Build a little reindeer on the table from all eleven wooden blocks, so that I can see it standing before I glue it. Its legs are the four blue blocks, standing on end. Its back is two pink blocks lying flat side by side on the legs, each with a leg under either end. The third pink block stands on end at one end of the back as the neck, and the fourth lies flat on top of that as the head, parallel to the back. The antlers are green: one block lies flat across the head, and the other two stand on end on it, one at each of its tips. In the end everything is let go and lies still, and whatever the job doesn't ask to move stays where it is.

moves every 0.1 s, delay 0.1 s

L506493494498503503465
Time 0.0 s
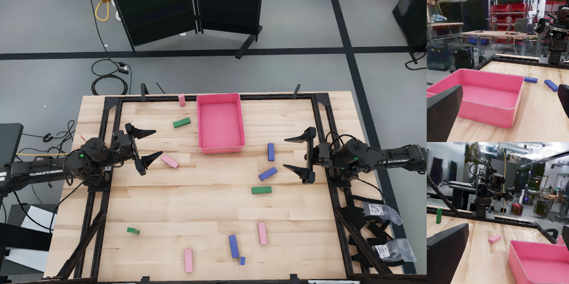C565 R554704333401491508510483598080 L452711347593504536536499407080

L512484489497505506465
L519478483496508509477
L524477479495509511495
L535474470494511514500
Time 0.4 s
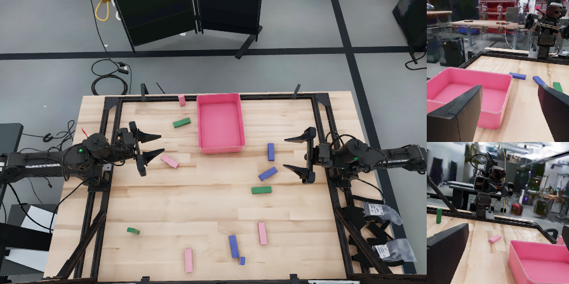C565 R554704333401491508510483598080 L459703341595516526527498404046

L543473464494511517500
L547478458495512517500
L548485454496512517500
L547493450498511517500
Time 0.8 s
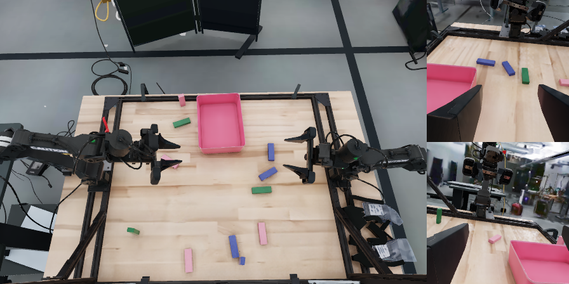C565 R554704333401491508510483598080 L478696326591542509512496401046

L546498447499510517500
L542507444500509516500
L539511443500509515500
L533519440501509514500
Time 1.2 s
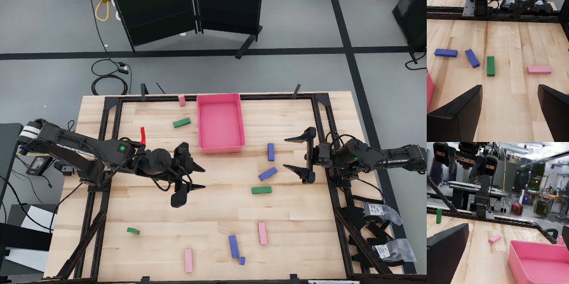C565 R554704333401491508510483598080 L495698303579561497499496400046

L529522440502508513500
L523528438503508513500
L520532439504507513500
L515536443504506511500
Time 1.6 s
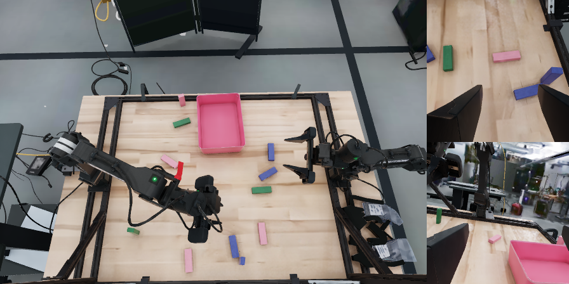C565 R554704333401491508510483598080 L506710279565575491488498401046

L513539446504506510500
L511536459503505508500
L509531470502503506500
L509523483501502503500
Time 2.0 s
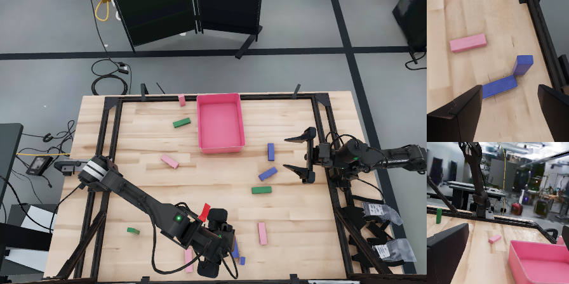C565 R554704333401491508510483598080 L510724262556583490481501402046

L509520489
L505511495
L501503498
hold
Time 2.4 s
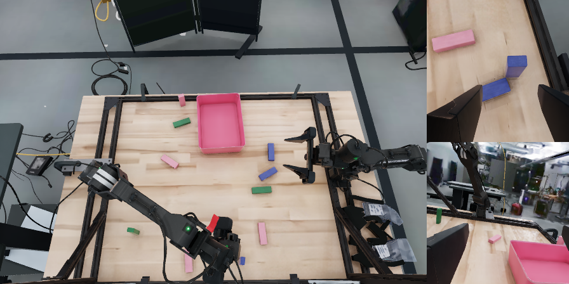C565 R554704333401491508510483598080 L512730259554583490481501402046

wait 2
L504504498
L506508495
L509513493500499500500
L511516491
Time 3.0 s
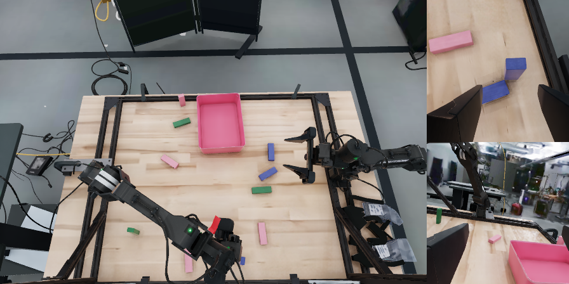C565 R554704333401491508510483598080 L514733258554583491481501402046

L513520491
L514522491500499500500
L513518493
L510515496
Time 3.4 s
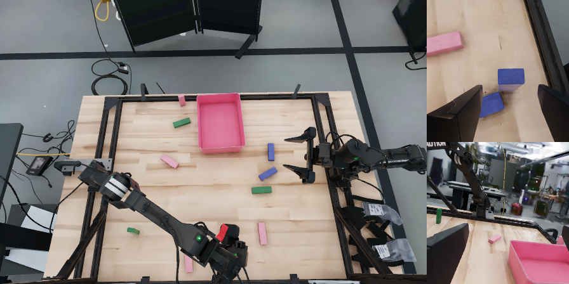C565 R554704333401491508510483598080 L519741255554584492482502402046

L508510498
L506509499
L503505499
L501502500
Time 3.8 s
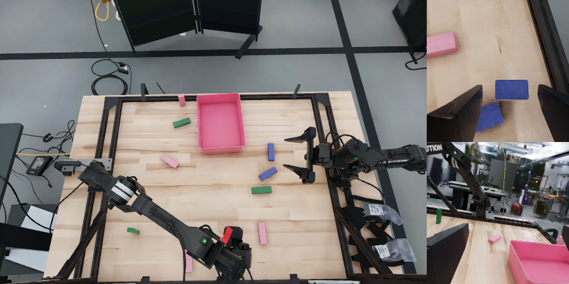C565 R554704333401491508510483598080 L522745254554583492483501402046

hold
hold
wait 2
R500500500500500500465 L500499499500500500469
R500500500500500500465 L500499499500500500469
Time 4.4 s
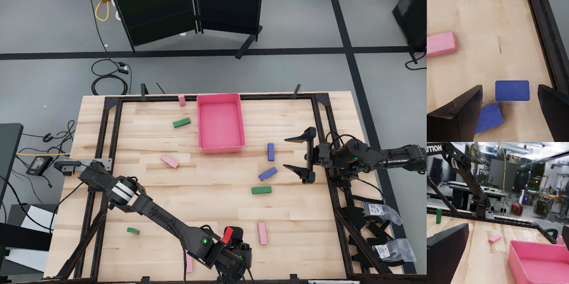C565 R554704333401490508510483598069 L522744254555583491483501402035

R500500500500500500477 L500501500500500500481
R500500500500500500495 L500501500500500500492
L500501500500500500492
L500501500500500500492
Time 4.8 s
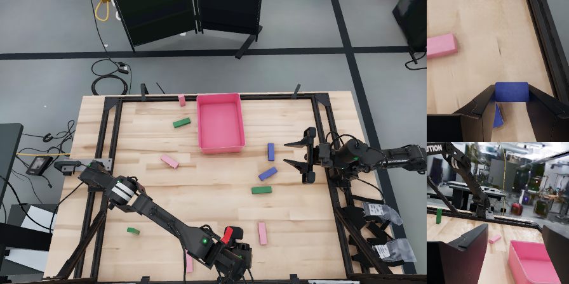C565 R554704333401490508510483598046 L522744254555583491483501402023

hold
R497504501504501494500 L500493501
R495508502509502487500 L500484501
R493512503513502481500 L499474506500499501490
R492515503515502478500 L497468510501499502490
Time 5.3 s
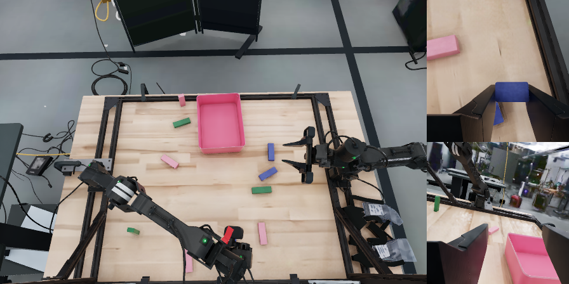C565 R553707334401504510508471595046 L521740255554584492483501402023

R491520505520500472500 L498469534501498502490
R491524505524499466500 L499472554501497501490
R493526505525496462500 L496480567500496500490
R495527506525494462500 L492484569500496500490
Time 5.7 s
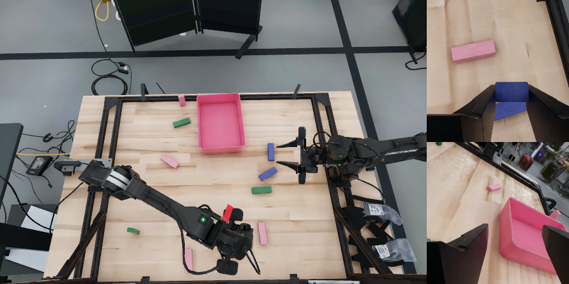C565 R550715336411542516488443581046 L520728274552585496487503401023

R499526507524491461500 L485489568500496500490
R502525506523489461500 L480492568500496499490
R505522506521486461500 L473496565500496499490
R507520506520484461500 L469498562500496499490
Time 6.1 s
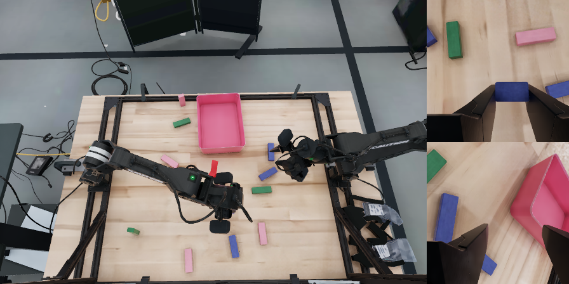C565 R550727338441577524443439555046 L512725300553585498493502400023

R508518507518482460500 L463504559500496499490
R508517507516482460500 L460509556500497498490
R508517508513482462500 L468519543500497498490
R507518508511481463500 L478526532
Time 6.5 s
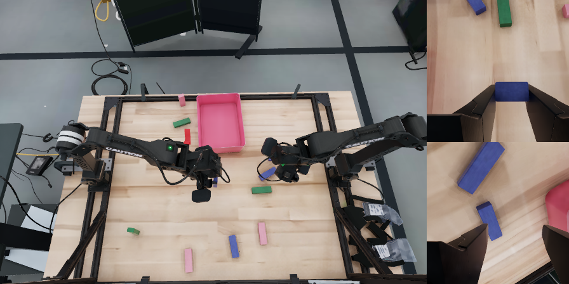C565 R554734340481592534407472524046 L497728322554584500497502400023

R505519509508485471500 L491528516
R503520510505489479500 L501525507500499500490
R502520510503494488500 L506518500
R501518509501497493500 L505515500
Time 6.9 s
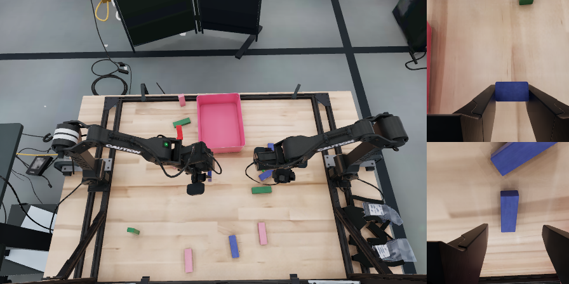C565 R555741344503591541400501506046 L495738326554584500499501400023

R501510505500499497500 L503507500
R501504501 L501502500
hold
hold
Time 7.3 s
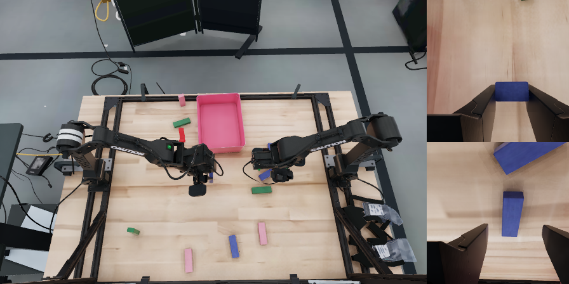C565 R556744345505591541400503505046 L496740326555584500499501400023

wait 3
R500506502 L500502501
R499512504 L500505501
R499519506501500501500 L500509501
R499524508 L500511501
R499523509 L500509501
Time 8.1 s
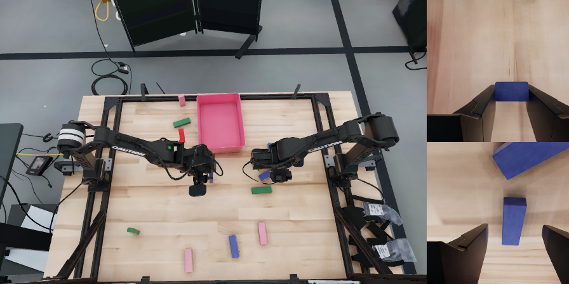C565 R555751347505591541400502506046 L496743327555584501499501400023

R500520509 L500507500
R500515507 L500505500
R501512505 L500504500
R500506503
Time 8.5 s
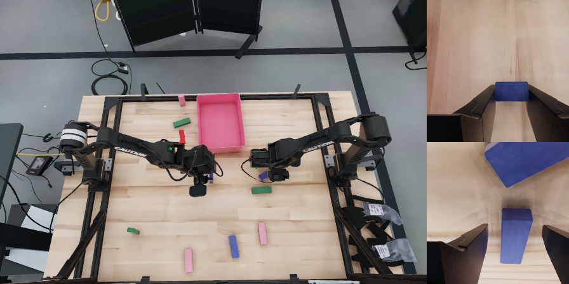C565 R556757350505591541400503506046 L496744327555583501499501400023

R501502501
hold
hold
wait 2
R499499500500501500469 L499500500500500500514
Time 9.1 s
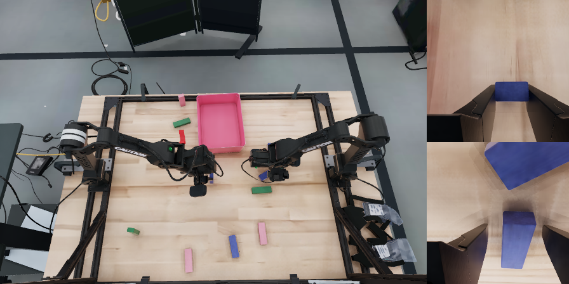C565 R556758351505591541400503505046 L496744327555583501499501400023

R499500500500501500469 L499501499500500500510
R500500500500500500481 L499501500500500500507
R500500500500500500492 L501498500
R501500500500500500492 L501498500
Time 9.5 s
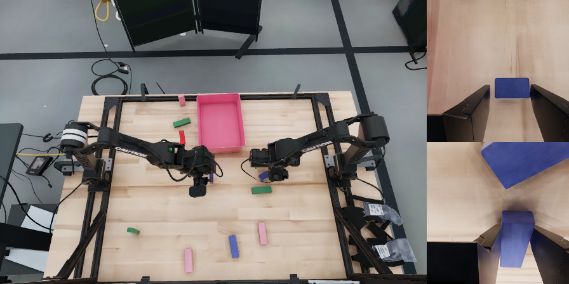C565 R555758351504591541400502506024 L496745327554584501499501400033

R500500500500500500492 L501498500
R500493500 L498495500
R500486500 L495492500
R499476500 L491488500
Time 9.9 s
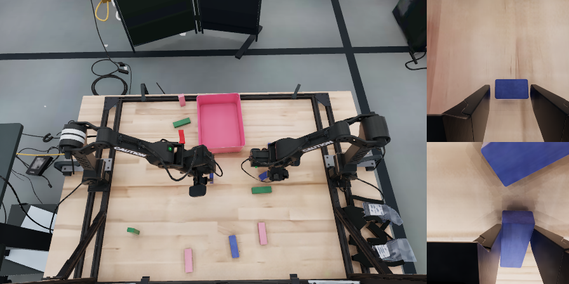C565 R555755351504591541400502506024 L495743327555583501499501400033

R498470500500501501490 L489485500
R485463496498507511490 L484478500
R473459491497512519490 L480475500
R464462487494518528490 L471475500500500495500
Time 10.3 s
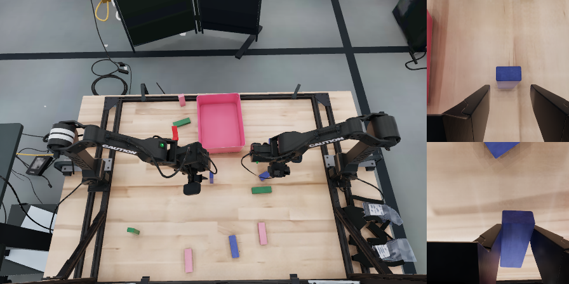C565 R550742349496592539402490514024 L489735327555583501499501400033

R464469483491521532490 L463477501500500490500
R470479481487523534490 L466486500500500489500
R477486478485523535490 L472491500499500490500
R487498477481522535490 L479496500500500493500
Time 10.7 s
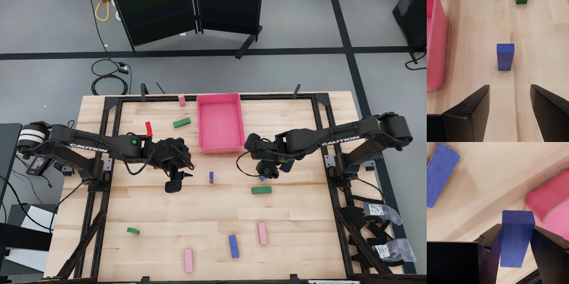C565 R538733342466589531424455547024 L477728327566575501499502400033

R493506477478521534490 L483497500500500495500
R491509477474520533490 L491499500
R486507475472518532490 L497500500
R473498475472515529490
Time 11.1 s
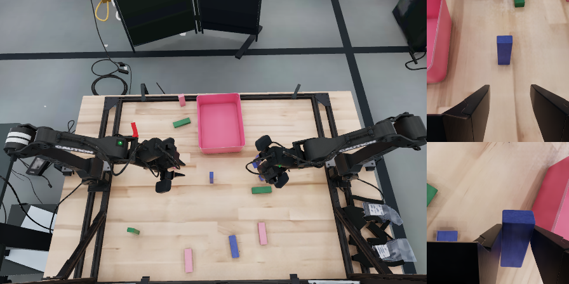C565 R534735333435574518466451580024 L472727327569572501499502400033

R461489475472512527490
R450484474474509523490
R445484474476506519490
R441489476478504516490
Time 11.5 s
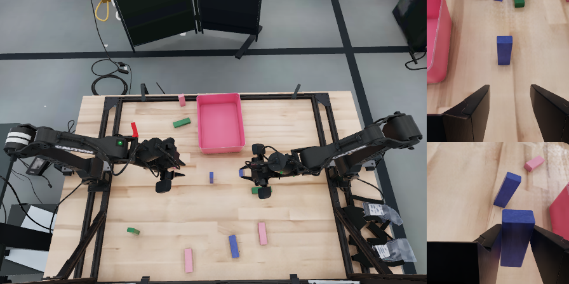C565 R515731322417555505491477597024 L472727327569572501499502400033

R440495478480503514490
R450504483486502510490
R459510487490501507490
R473515494495501504490
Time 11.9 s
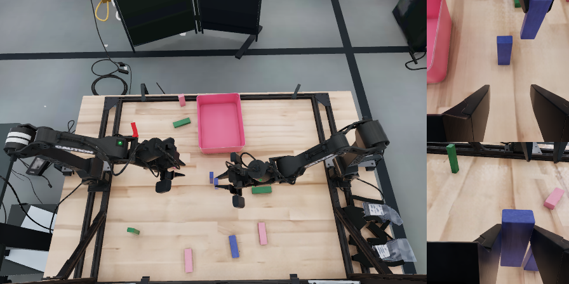C565 R495732315410543498496497600023 L472727327569572501499502400033

R481515497497500502490
R487512499
R491510500
R495504500
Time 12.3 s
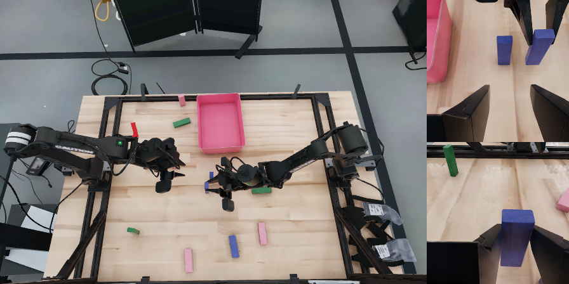C565 R490738314409541497497500600023 L472727327569572501499502400033

R498501500
hold
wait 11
R499503499
R498507499
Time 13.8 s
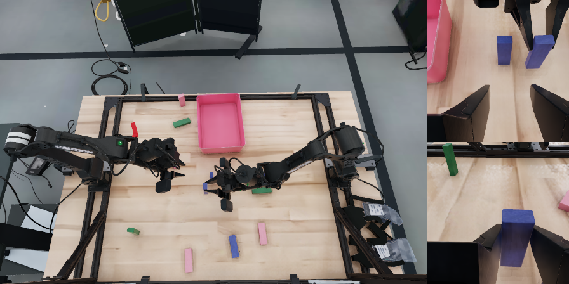C565 R489738314409541497497501600023 L472727327570572501499502400033

R498512499501501499490
R498513499
R499511499
R499508501
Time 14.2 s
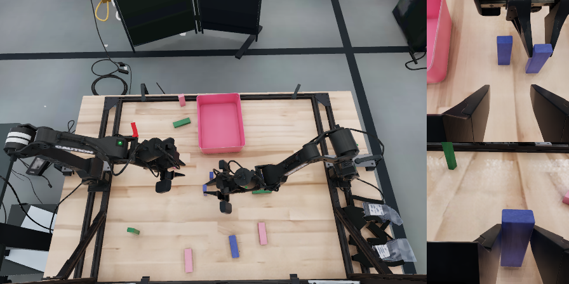C565 R488743313409542497497500600023 L472727327570572501499502400033

R500505500
R501504500
hold
hold
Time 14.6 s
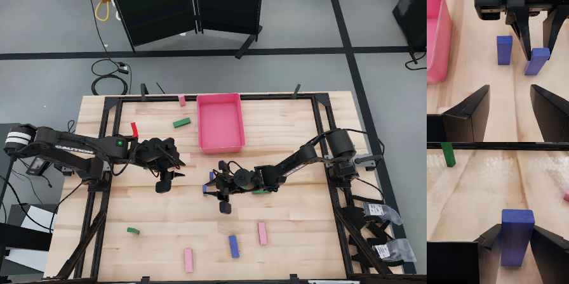C565 R488744313409542498497500600023 L472727327570572501499502400033

hold
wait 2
R500501500500500500514 L500500501500500500512
R500500500500500500511 L500500500500500500512
R500499500500500500507 L500500500500500500508
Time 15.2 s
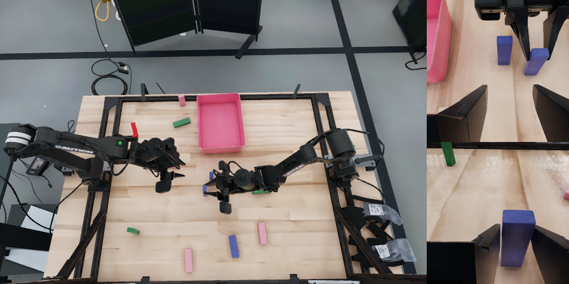C565 R488744313409542498497500600033 L472727327570572501500502400044

hold
hold
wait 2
R504498499
R508495500
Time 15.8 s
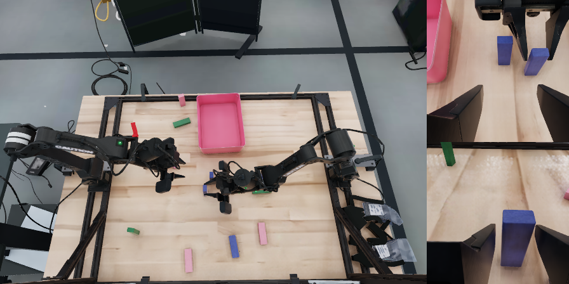C565 R489744313409542498497500600033 L472727327570572501500502400045

R515494500
R519492500
R526492506494503498500 L507497495494497502500
R531492512488506495500 L513494490488495504500
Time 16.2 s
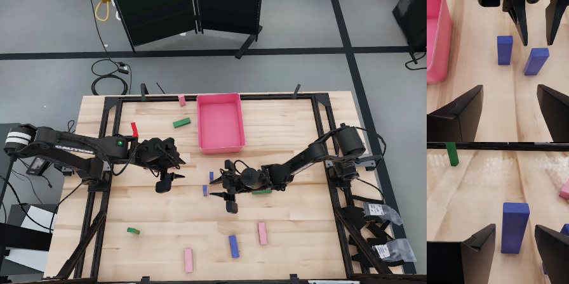C565 R496741314409542498498502600033 L473727326569573501501500400045

R531498522477513490500 L520490485483491506500
R529504529469518487500 L523491483481490508500
R529508531466523486500 L530491477476486512500
R528507529466524487500 L533492473472482515500
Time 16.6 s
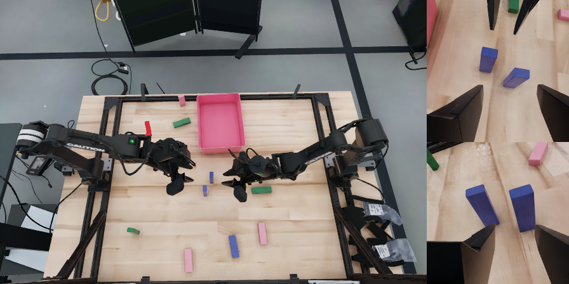C565 R508741325418557501526536590033 L483724320561579490517475405045

R530506526466525487500 L536495469471479518500
R532506524466527487500 L536498468471478519500
R535505520468528488500 L534503467473477521500
R536504518468529488500 L532506466475476523500
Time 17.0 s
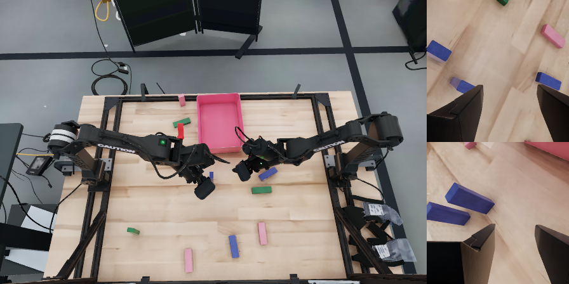C565 R521743335430572502563560549033 L497723307545585474554451432045

R537502514469530488500 L529511466477475525500
R538502512470531488500 L526513466478474525500
R538499508471532489500 L522517465480474526500
R539500507471533488500 L520520465482474528500
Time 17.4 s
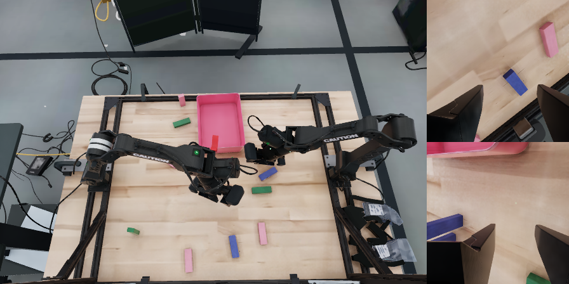C565 R536744341444583498583556491033 L508729294526588461588461472045

R539499502472533488500 L515526466485475527500
R539498500472534488500 L511528467487477526500
R536500496474533488500 L507528473491483520500
R533501495476533488500 L505525478494488514500
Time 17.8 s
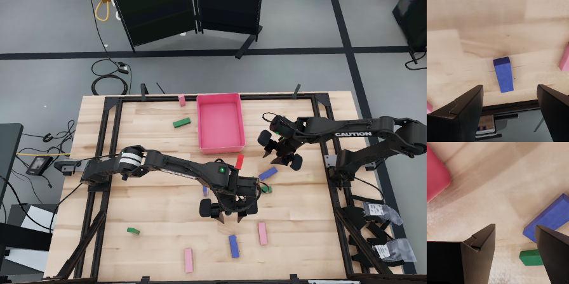C565 R552743341457590489573527437033 L512740281509586451600494507045

R524505492481526490500 L504520485497493507500
R517509492484521492500 L502517487499497504500
R507513493491512496500 L501509493
R501515494495507498500 L501503498
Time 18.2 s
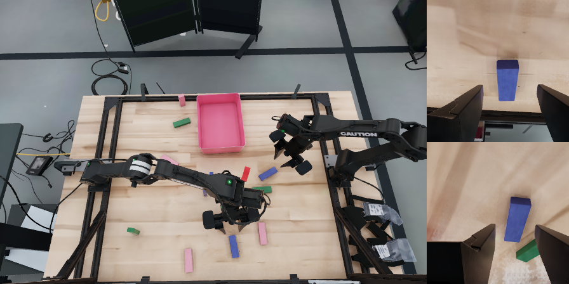C565 R560746338464592483551504414033 L513748276506586449599501512045

R499510496498503499500
R500503499
hold
hold
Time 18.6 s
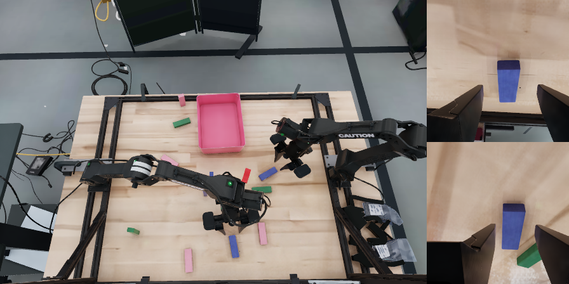C565 R560749337464592482549502413033 L514747276506586449599501513045

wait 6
L501505495499499499500
L502510491
L502516489
L502519488
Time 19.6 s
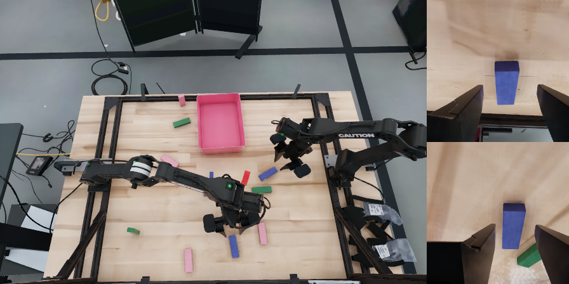C565 R560748337464592482549502413033 L514751273507586449599500514045

L501517490
L501514493
L501507496
L500503499
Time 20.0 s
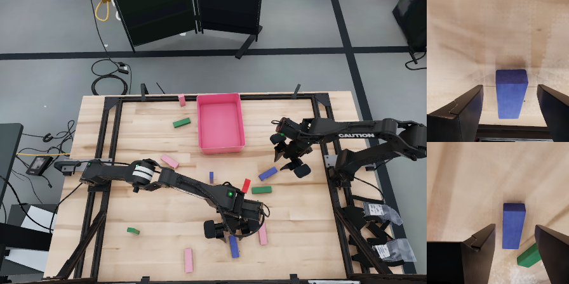C565 R559748337464592482549502413033 L515756270507586449599500514045

hold
hold
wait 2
L500500500500499500470
L500501500500499500470
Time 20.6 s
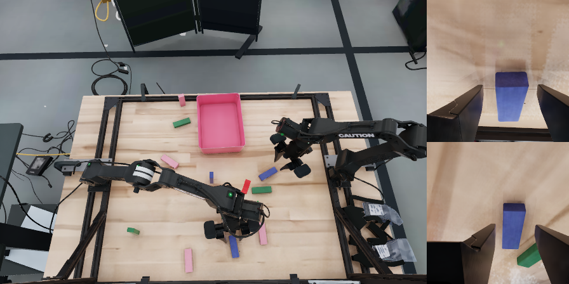C565 R559748337464592482549502413033 L514756270507586449599500514034

L500500500500500500481
L500500500500500500492
L500499500500500500492
L500501500500500500492
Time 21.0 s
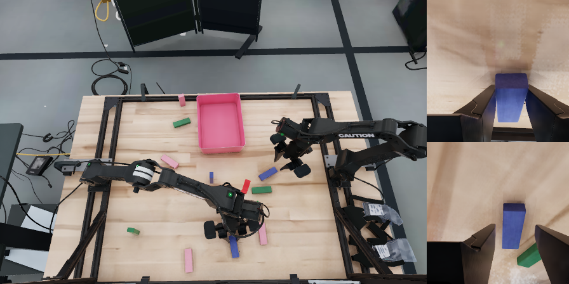C565 R560748337464592482549502413033 L515756270507586449599500514023

L499493501
L499483501500500501490
L495476506502503499490
L491473512504506497490
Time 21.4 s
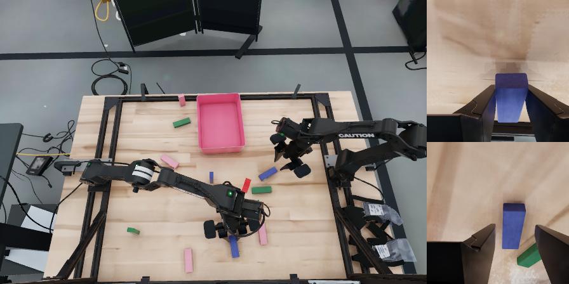C565 R560748337464592482549502413033 L514751271506586449599501513023

L493475523507515485490
L499474532509522473490
L494473539513525467490
L486471539514525467490
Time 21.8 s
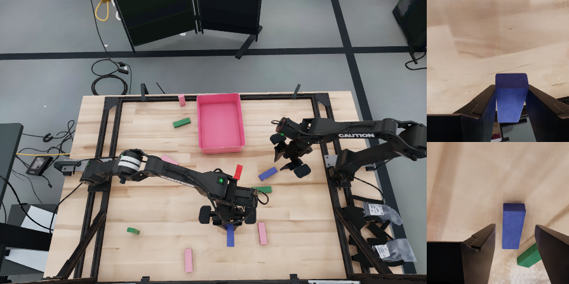C565 R560748337464592482549502413033 L511740282521587456594470486023

L472471539516523469490
L464473538517521472490
L455481537519519474490
L451486537519518475490
